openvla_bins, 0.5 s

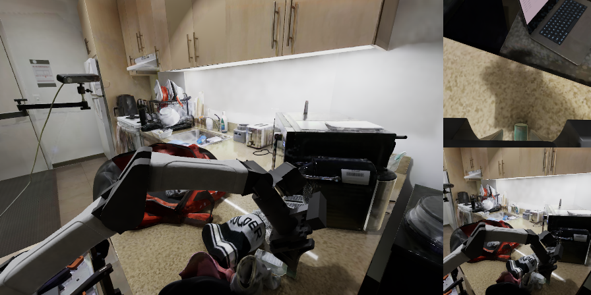R 178 279 464, 59 81 1, -47 34 -81, 40. Camera 471, -3 -94 -33

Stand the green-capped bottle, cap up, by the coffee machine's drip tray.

129 132 128 128 129 128 139
